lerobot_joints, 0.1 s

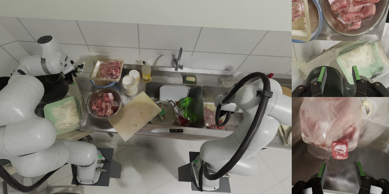R joints -17 18 -7 -146 -14 153 -26, 349 -572 281, -23 -6 -97, 29 -96 -1, 64. L joints -6 -16 19 -132 6 117 100, 451 495 590, 1 0 -100, -100 -3 -1, 56. Camera -113 -3 1473, 46 3 -89, 4 -100 -1
{"right_j1.pos": -17.0, "right_j2.pos": 17.9, "right_j3.pos": -7.4, "right_j4.pos": -146.2, "right_j5.pos": -14.3, "right_j6.pos": 152.6, "right_j7.pos": -25.9, "right_grip.pos": 70, "left_j1.pos": -5.8, "left_j2.pos": -15.9, "left_j3.pos": 18.5, "left_j4.pos": -132.1, "left_j5.pos": 5.6, "left_j6.pos": 117.1, "left_j7.pos": 99.6, "left_grip.pos": 62}

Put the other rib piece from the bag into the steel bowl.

{"right_j1.pos": -17.2, "right_j2.pos": 19.9, "right_j3.pos": -8.4, "right_j4.pos": -147.0, "right_j5.pos": -16.0, "right_j6.pos": 155.4, "right_j7.pos": -26.5, "right_grip.pos": 70, "left_j1.pos": -5.8, "left_j2.pos": -15.9, "left_j3.pos": 18.5, "left_j4.pos": -132.1, "left_j5.pos": 5.6, "left_j6.pos": 117.1, "left_j7.pos": 99.6, "left_grip.pos": 62}
